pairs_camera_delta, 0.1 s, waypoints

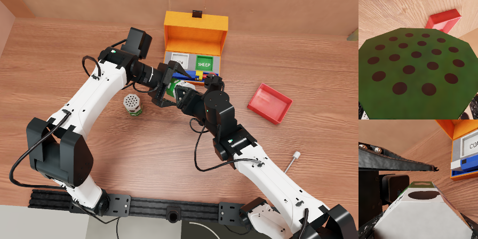R 16 -85 671, -51 -60 62, 67 16 72, 60. L 8 -90 675, 83 27 49, 38 -91 -14, 90. Camera 814, 1 -32 -95

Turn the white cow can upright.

R: position x=+5 y=+5 z=+9 rotation rx=-0.2 ry=+0.9 rz=+0.1 grip=-7 | L: rotation rx=+0.2 ry=+0.2 rz=+0.1 grip=-14
